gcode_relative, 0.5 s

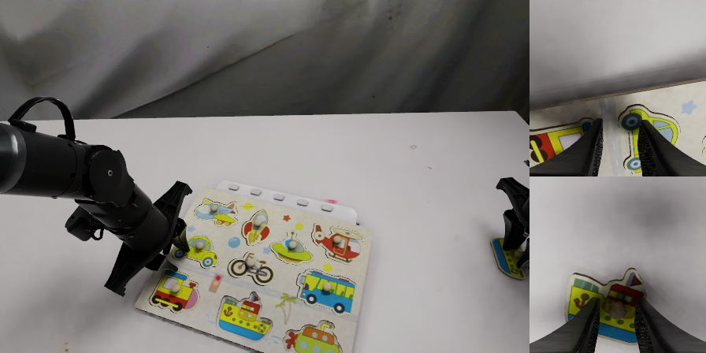R 336 -406 16, -2 2 -100, -99 -17 2, 26. L 324 113 33, 21 -21 -95, 85 -45 29, 25. Camera 6 -37 477, 74 3 -67, 1 -100 -3

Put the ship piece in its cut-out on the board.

T1 G91 G1 X0.3 Y-0.5 Z-0.7 A0.0 B-0.1 C0.0 S22.1
T2 G91 G1 X0.0 Y0.0 Z0.0 A-0.2 B0.0 C0.1 S25.7
